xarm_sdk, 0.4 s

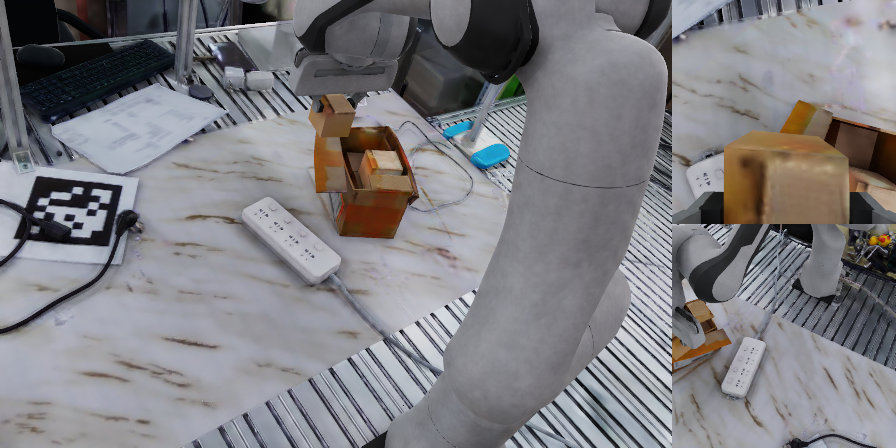R 570 -174 220, 0 0 -100, -17 -99 0, 57. Camera -90 470 815, 47 -54 -69, -56 -79 24
arm.set_servo_cartesian([570.2, -173.8, 219.7, -179.9, 0.0, -9.6])
arm.set_gripper_position(623)

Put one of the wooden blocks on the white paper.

arm.set_servo_cartesian([573.2, -111.3, 218.2, -179.7, 0.1, -2.5])
arm.set_gripper_position(551)
